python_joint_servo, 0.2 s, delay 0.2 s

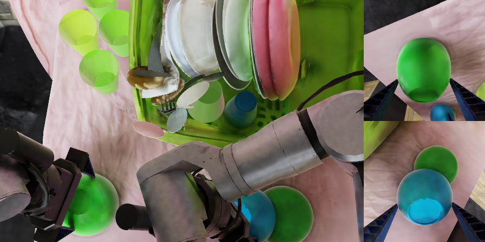R joints -95 -23 98 -110 -85 88 74, 195 -99 68, 0 -47 -88, -79 -54 28, 103. L joints -29 72 -40 -128 76 76 -36, 227 196 71, -8 -19 -98, 94 -34 -1, 103. Camera 179 6 974, 22 0 -98, -1 -100 0
right.servo_j([-1.651, -0.397, 1.711, -1.927, -1.489, 1.542, 1.292])
right.gripper.move(0.103)
left.servo_j([-0.511, 1.257, -0.705, -2.230, 1.322, 1.321, -0.629])
left.gripper.move(0.103)

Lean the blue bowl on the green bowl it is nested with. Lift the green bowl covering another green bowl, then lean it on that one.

right.servo_j([-1.649, -0.392, 1.716, -1.933, -1.476, 1.543, 1.301])
left.servo_j([-0.515, 1.263, -0.698, -2.236, 1.328, 1.321, -0.631])
left.gripper.move(0.062)
